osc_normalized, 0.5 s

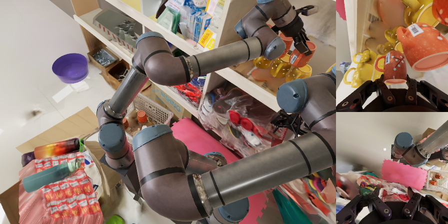R 253 -344 1077, 0 0 -100, -1 100 0, 88. L 662 -308 1162, 22 -75 -62, 97 24 4, 66. Camera -248 -144 1723, 49 28 -82, 49 -87 0

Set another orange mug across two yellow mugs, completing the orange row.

[0.000, 0.000, 0.000, 0.000, 0.000, 0.000, -1.00, 0.006, 0.004, -0.005, -0.002, 0.003, -0.019, 0.43]
